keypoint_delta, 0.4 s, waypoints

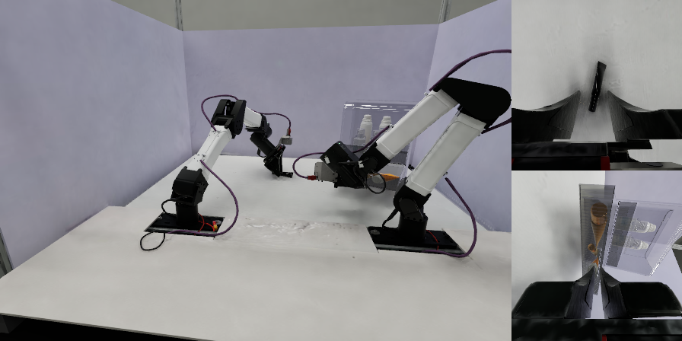R 346 299 853, 28 27 92, 6 -96 27, 8. L 108 384 1141, 71 67 -19, -25 -1 -97, 55. Camera 403, 0 32 95, 100 0 0

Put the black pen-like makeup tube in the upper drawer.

R500500500501492502500508498 L504500490514496544487497439
